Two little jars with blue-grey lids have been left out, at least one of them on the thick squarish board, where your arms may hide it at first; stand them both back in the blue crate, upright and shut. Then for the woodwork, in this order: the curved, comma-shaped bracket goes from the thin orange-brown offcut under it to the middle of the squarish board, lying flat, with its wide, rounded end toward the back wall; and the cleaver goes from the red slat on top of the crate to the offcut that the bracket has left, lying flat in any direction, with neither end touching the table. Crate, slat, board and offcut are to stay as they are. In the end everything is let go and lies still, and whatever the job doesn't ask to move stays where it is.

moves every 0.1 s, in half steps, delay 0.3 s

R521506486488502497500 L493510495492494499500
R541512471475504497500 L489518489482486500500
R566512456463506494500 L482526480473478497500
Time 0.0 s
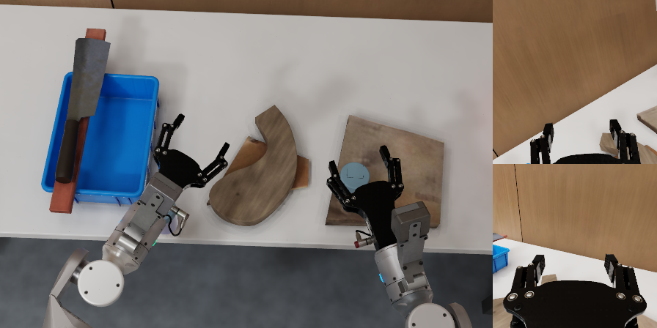C565 R540725359472498596404508472072e577731216 L485722368550496586584525452073e412728239

R580516445455506493500 L479532472467474496500
R586510440455508491500 L476538468463472496500
R588512440452508489500 L476536468461472496500
R582510444455508491500 L477534470461472494500
R581508451459508491500 L477534472463470494500
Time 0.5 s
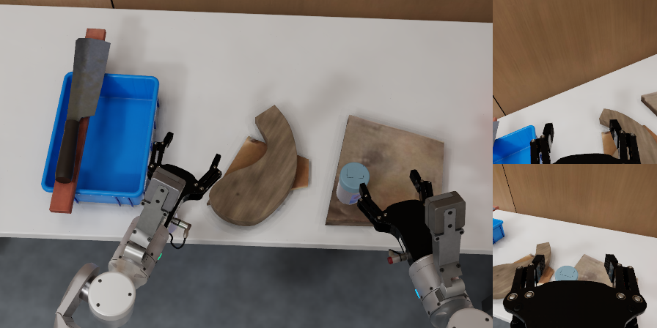C565 R554730349476529593403502475072e584728211 L480730364534516593592515463073e416730234

R562502465469506493500 L477534472463470496500
R546498479479504496500 L479536470463470494500
R523498489490502499500e531476505 L477534472463470494500
R510496499e532476496 L477534472461470494500e580496517
R506500499 L481530476465472494500e571492522
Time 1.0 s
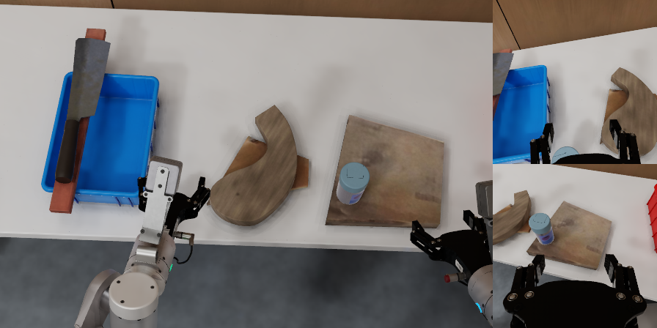C565 R572734336484562577402500480072e593723212 L472741356510548587599504487073e432734231

R500504498 L480526482472476497500
L490520487480484498500
Re523478493 L491514493486488500500
Re523478493 L494506499494494499500
R504504500
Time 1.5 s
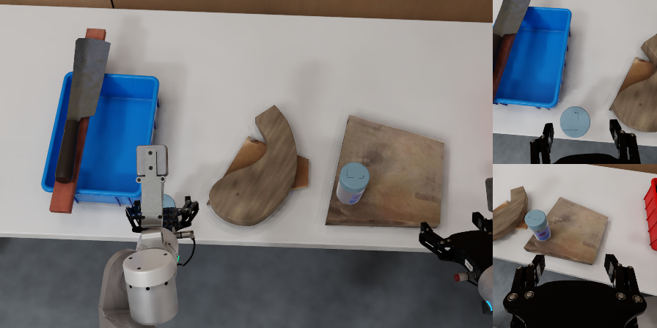C565 R574733336485564575402499481072e597720213 L467750349493572569599500510073e450733234

hold
hold
hold
hold
hold
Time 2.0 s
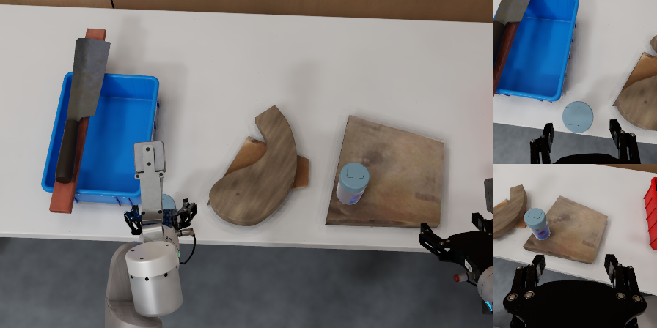C565 R574733336485565575402500480072e599718212 L466751348491575565599500514073e451732236

hold
hold
hold
L496522504
L493542511
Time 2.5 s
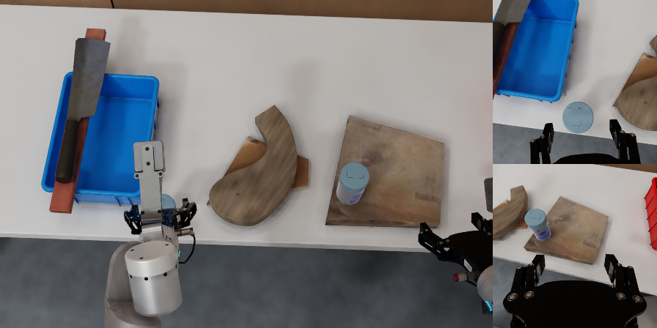C565 R574733336485564575402499480072e600717212 L466751348491575565599500514073e451732236

L491550513
L496548515e446502520
L498546516e440500525
L490542519499502506500
L495524511498502504464
L500508502500500502464
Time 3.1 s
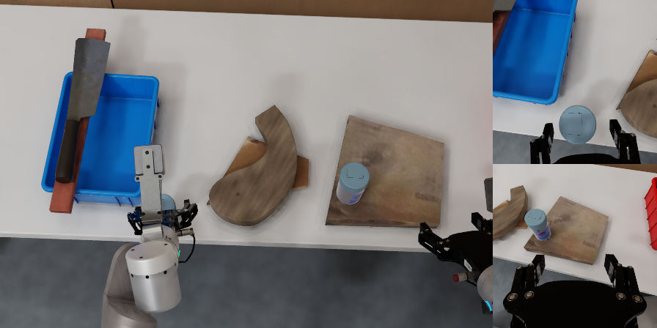C565 R574733336485564575402499480072e600717212 L465761352492575565599498515073e443733238

L502502500500500502475e475498509
L502502498500500500488e475498509
L498502500500502502488
L502502498500502502488
L502478498
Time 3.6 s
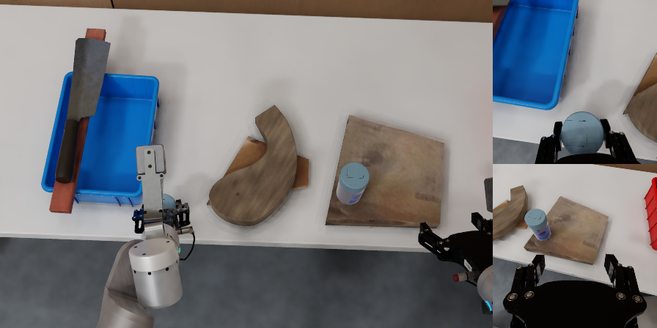C565 R574733336485564575402499480072e600717212 L465765354491576565599499515049e437733241

L500456498
L502444502
L502446504e494494521
L502468504e486494518
L497484506
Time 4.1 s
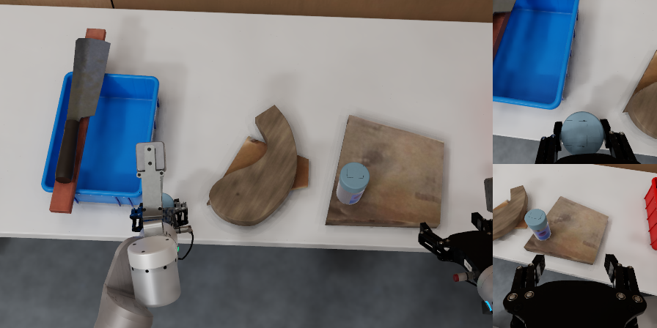C565 R574733336485564575402499480072e600717212 L464761353490576564599501513049e437732242

L498496502
L500496502
L500496502
hold
hold
hold
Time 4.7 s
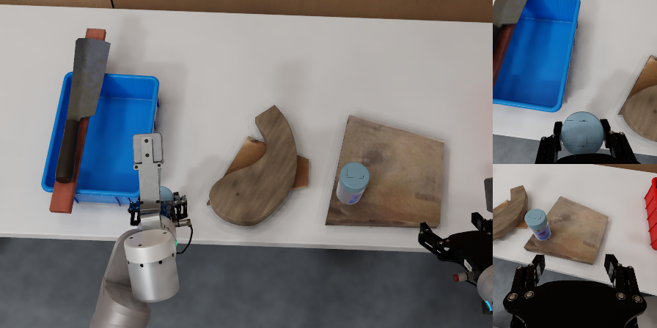C565 R574733336485564575402499480072e600717212 L464756354491576565599500514049e437732244

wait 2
L498462502
L498426502
L483406542502494498490
L466414574502490498490e547466577
L449446600502478498490e517454595
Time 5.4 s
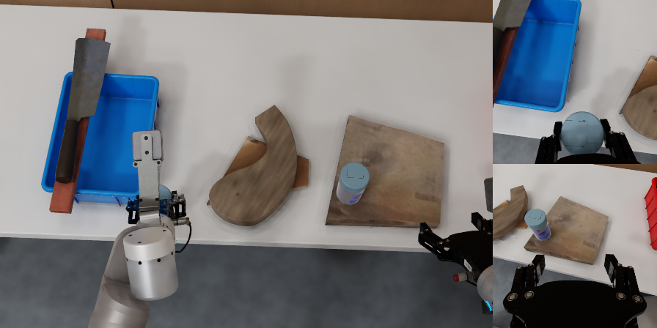C565 R574733336485564575402499480072e600717212 L464751353490576564599502513049e438731246

L442476613502468498490
L435496618500454500490
L435500616500446500490
L453526598500448498490
L461544581500452498490
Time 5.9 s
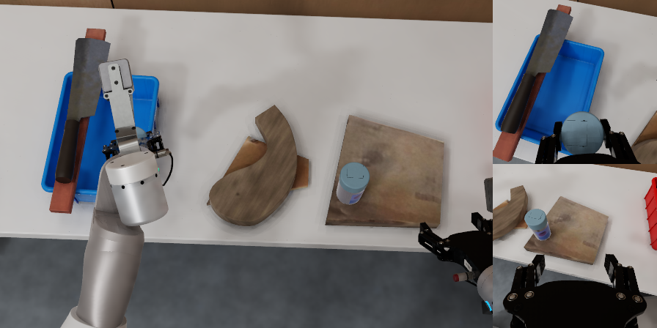C565 R574733336485564575402499480072e600717212 L453738374478575562595500533049e445721264

L481572544496472500490
L492582519496488500490
L500586502
L500582498
L502558498
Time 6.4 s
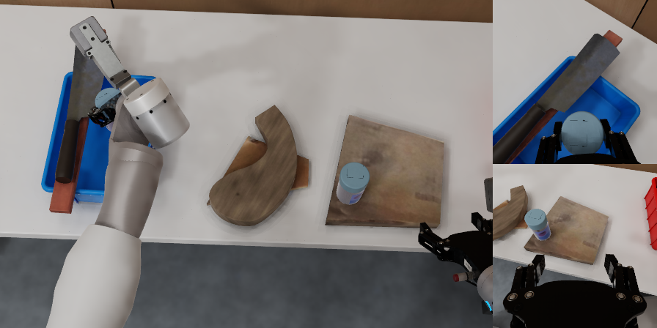C565 R574733336485564575402499480072e600717212 L442749394457575550575499566049e449703283

L502538496
L504516500
L504506500e492496505
Le492498503
L494500501
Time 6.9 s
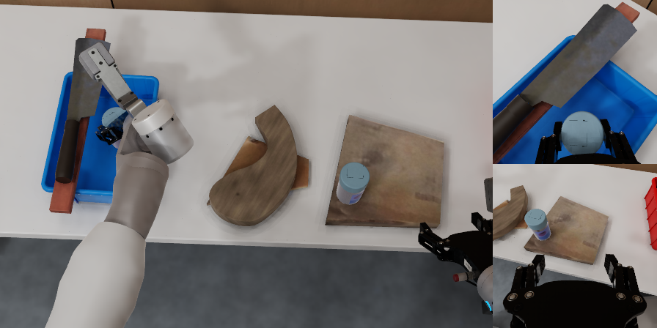C565 R574733336485564575402499480072e600717212 L441763394457576549575500567049e450700285

L496502498
hold
hold
hold
hold
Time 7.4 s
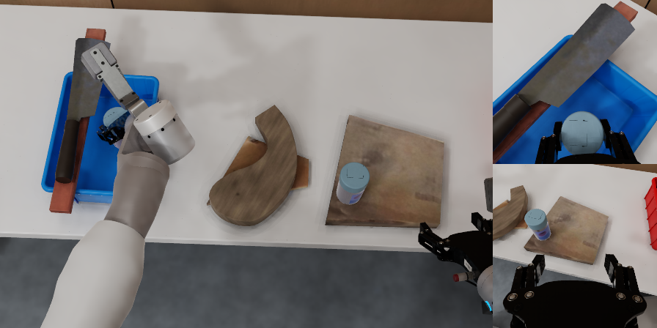C565 R574733336485564575402499480072e600717212 L442763394457576549575500566049e449699285

hold
L500502500500500500514
L500502500500500500511
L500500500500500500508
hold
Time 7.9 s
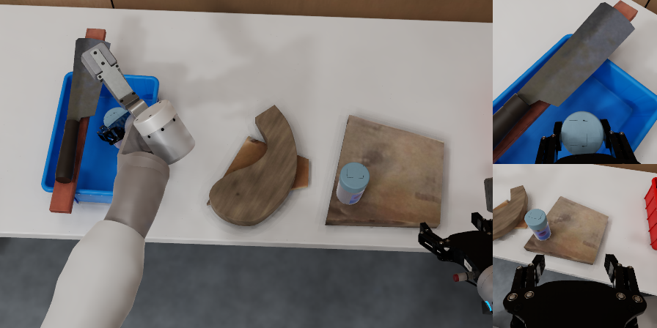C565 R574733336485564575402499480072e600717212 L442764394457576549575500566050e449699285

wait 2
L506466497500502500500
L512430497502504500500
L555428486506520499500
L591444472504536500500
L616474459504544500514
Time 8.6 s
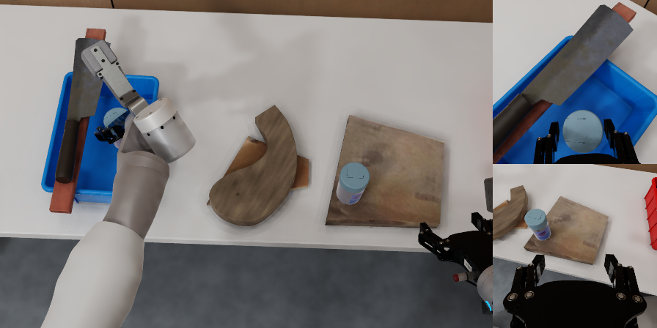C565 R574733336485564575402499480072e600717212 L442762393457576548575501566059e449700285

L622486458506546499514
L626500456504546500509e484540464
L626502456504546500500e479528474
L618500459506548501500
L620502456506548501500
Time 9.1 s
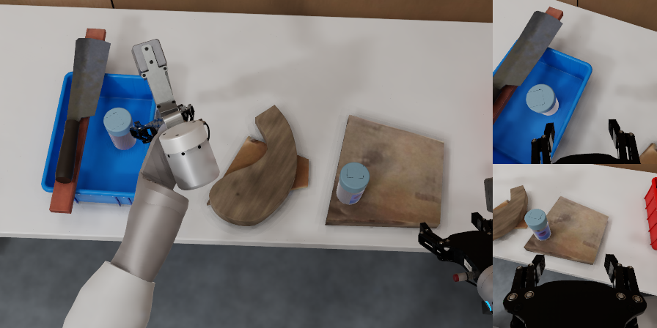C565 R574733336485564575402499480072e600717212 L467748386476574563593498537071e448713274

L620502456504546502500
L620502456504546502500
L620500458504546500500e481490514
L620500458504546502500e481480524
L615492463508546503500
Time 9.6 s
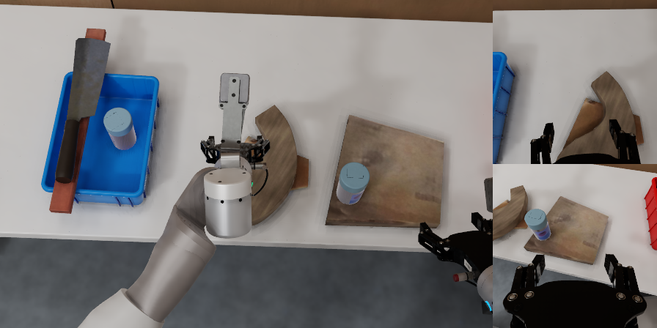C565 R574733336485564575402499480072e600717212 L496748377502571570600498499072e445718270

L617494463508546501500
L605500464504542502500
L595498469504538502500
L572496478504528502500
L549496486504518502500
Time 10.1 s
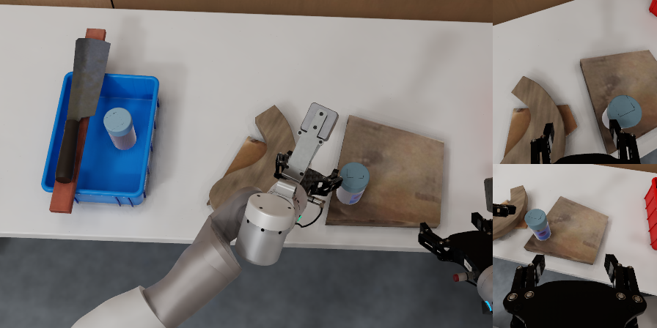C565 R574733336485564575402499480072e600717212 L528748366532568566591498458072e443714274

L524498495502508500500e500480516
L508498499e497486512
L495498507
L496500504
hold
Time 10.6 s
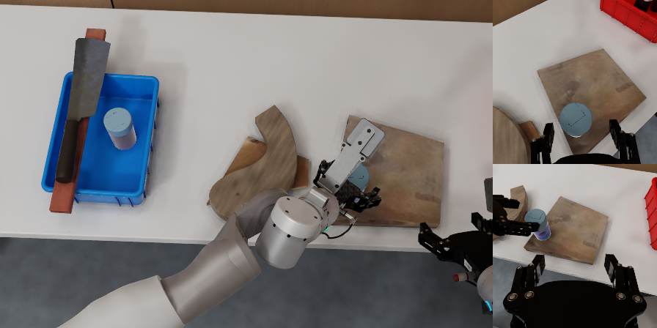C565 R574733336485564575402499480072e600717212 L545748359546567558579499439072e445709279

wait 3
L503520510
L508540521500500502500
L512552521
L516548520
L511530511498500502464
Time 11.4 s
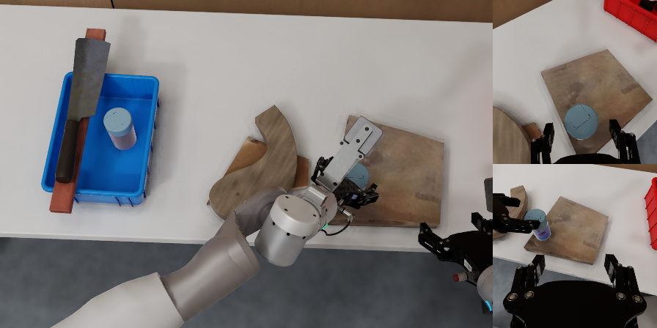C565 R574733336485564575402499480072e600717212 L544751362545566559579500439072e446708280

L504512502500500502464
L506500497500502500475e497490508
L504500498500502500489e495490509
L498500500500500500489
L498500500500500500489
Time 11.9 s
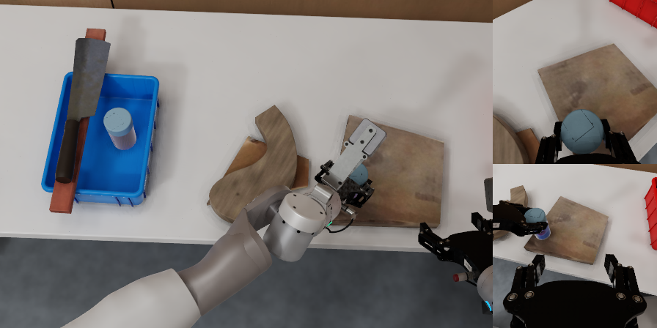C565 R574733336485564575402499480072e600717212 L546758365544567559580501439048e451706280

L500478500
L502456498
L502442502
L504446502
L502468502
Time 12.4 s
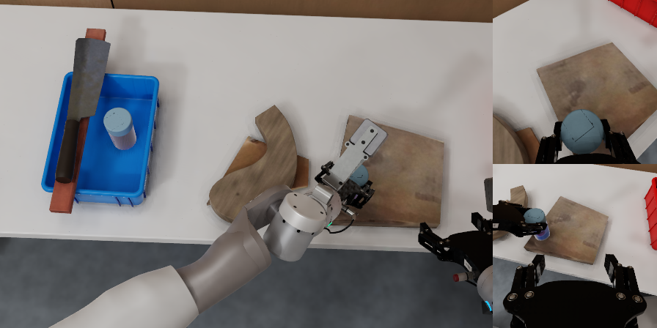C565 R574733336485564575402499480072e600717212 L546757365544568559579501439048e450704282

L502486502e495490509
hold
L500496502
hold
hold
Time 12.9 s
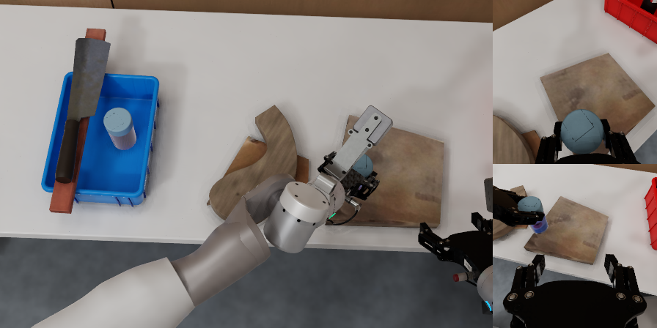C565 R574733336485564575402499480072e600717212 L546749365545567559579501439048e448703283

L472496503500488500490
L442494506500478500490
L404494509498466498490
L378494510498456498490
L368494511500452498490
L368494509500452496490
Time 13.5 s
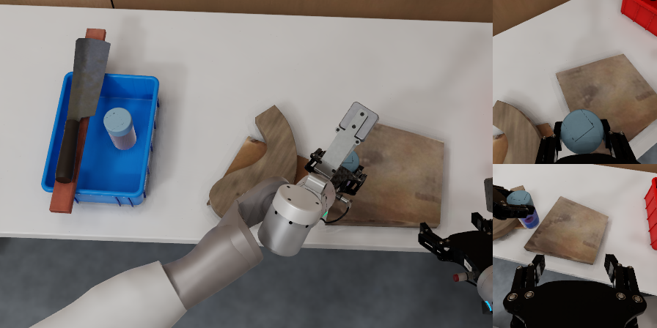C565 R574733336485564575402499480072e600717212 L541748366539567563584502445048e446704282

L368492511498452496490e463526476
L366492511498452498490e469518479
L367490513500452498490
L367492513500452498490
L365492513500450498490
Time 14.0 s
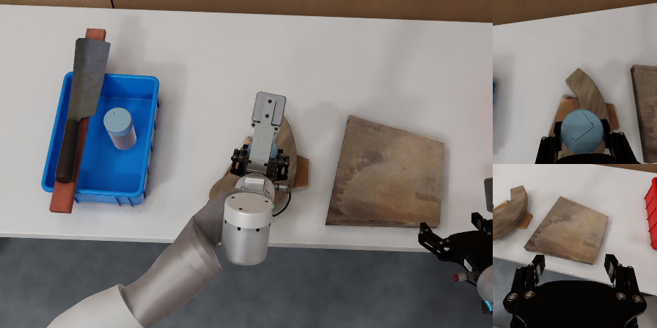C565 R574733336485564575402499480072e600717212 L503745370507567574599501490048e436714274

L365490513500450498490
L367492513500452498490
L379518498493450489490
L376522504496452496490
L390534504497456494490
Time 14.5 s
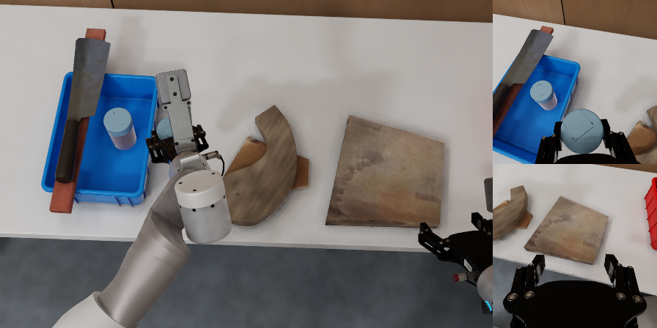C565 R574733336485564575402499480072e600717212 L468739376473564572594502534048e437719269

L426562504498472498490
L458578505498484498490
L484590500
L494588499
L500566496
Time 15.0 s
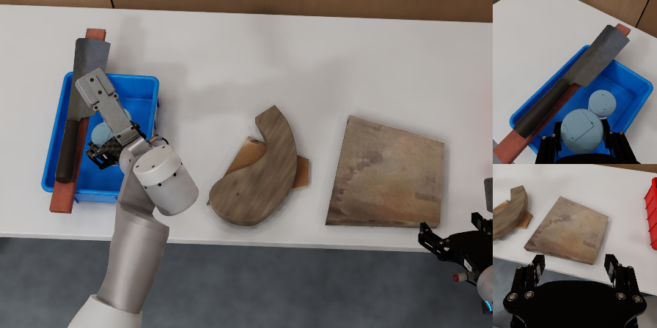C565 R574733336485564575402499480072e600717212 L442745377453566558577499563048e446721265

L500542496
L500518500
L500508500
hold
hold
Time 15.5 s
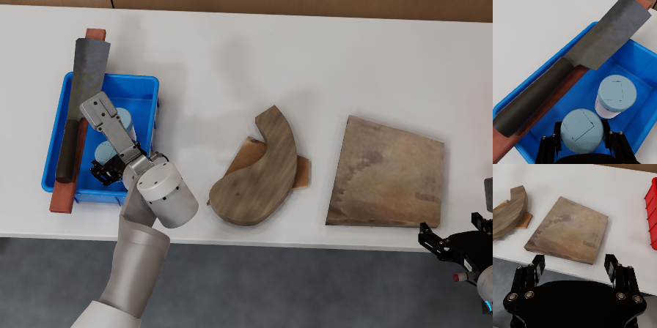C565 R574733336485564575402499480072e600717213 L440763377452567556575500566048e444722264

hold
R481510514498502498500 L500502500500502500514
R463520530494506499500 L500502500500502500511
R433532552490508501500 L500500498500500500508
R417536568490510501500e435538598 L502500500
R404538575488512503500e435524606 L502462496502506500500
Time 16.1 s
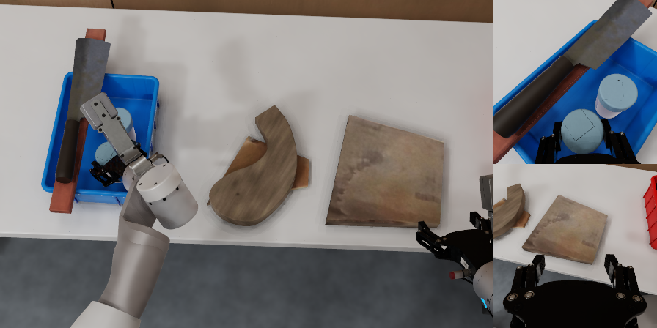C565 R572735337487566574402501482072e597719216 L440764377452567556576500565054e444722264

R406540577488512501500 L501424492502514500500
R402540577488512501500 L494416485506530501500e442522466
R400542576486512502500 L491432475508546501500
R398542576486512502500e420480598 L484452466508552501514
R402540575486512502500e434464596 L486458463508552501514
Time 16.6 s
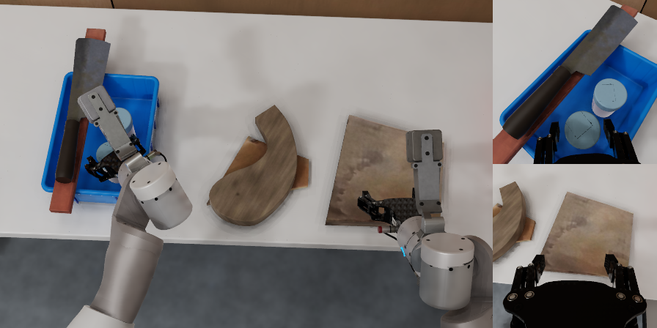C565 R556745352495573568400500493072e582727237 L441756376455567559579500561058e442723263

R412540576486512498500 L482464464508550503510
R404540575486512500500 L480464464508550503500
R413536566486510500500 L480468464506552503500
R424532559488510499500e443418583 L478470466506550503500
R447520546492508501500e463426565 L478472466506550503500
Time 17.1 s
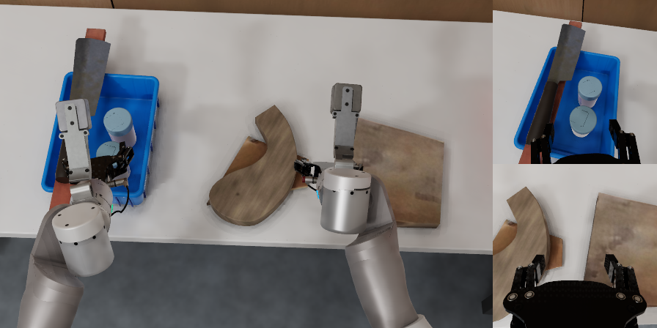C565 R531759372504582557400499508072e558721261 L441742369492562578599496514071e414725248

R472508533496504496500 L480474466506550503500
R486502518 L476474466509550505500
R489498505 L478476466509550505500
R496496502 L476482468507548505500
R496498500e513494507 L479482470504548504500
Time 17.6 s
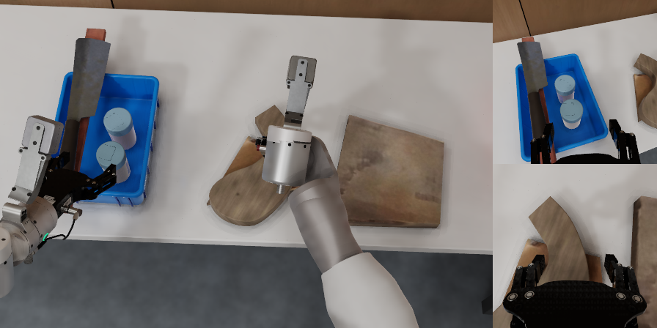C565 R518766383507587550401500515072e546706277 L440735361527557578595495470072e386710239

R496498500e515492506 L479488478502536504500
R508496503 L481488488504526504500
L491492495502514500500
R496500498 L492498501
R498502498
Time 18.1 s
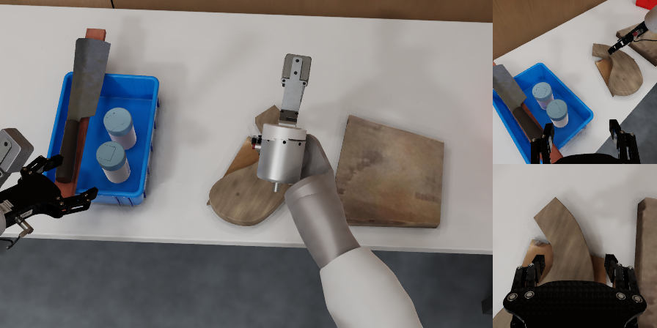C565 R516766384507587549401500514072e546704278 L438729352558553562574499432072e373691235

hold
hold
hold
hold
hold
